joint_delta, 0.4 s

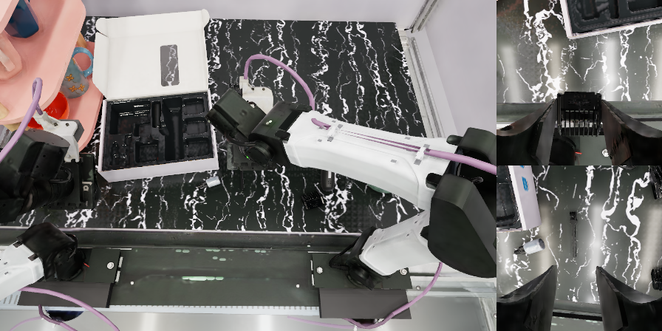R joints 54 85 59 -40 20 47, 214 -65 115, 51 11 -85, 8 -99 -9, 41. L joints -31 32 34 -62 -17 -26, 131 266 119, 57 -1 -82, -2 -100 0, 46. Camera -103 -67 724, 45 0 -90, 2 -100 1

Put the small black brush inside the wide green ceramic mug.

R518589490537509507499 L821463562451650726454
